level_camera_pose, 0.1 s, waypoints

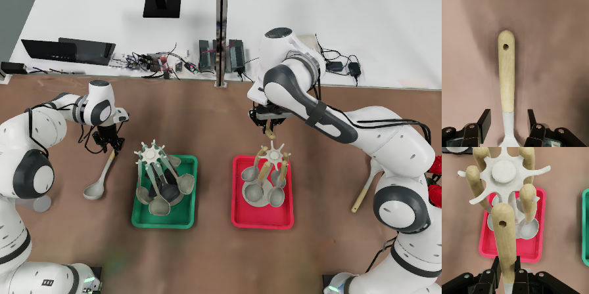R 174 881 474, 5 96 -28, -100 3 -9, 21. L -478 1206 527, -11 91 -39, 97 1 -25, 50. Camera 1267, 1 91 42, 100 -2 0
R544720368505596472400503491021 L381801382489591461597501475050

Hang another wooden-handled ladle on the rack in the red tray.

R543720370503595469400500491000 L380802384489592463596500473050
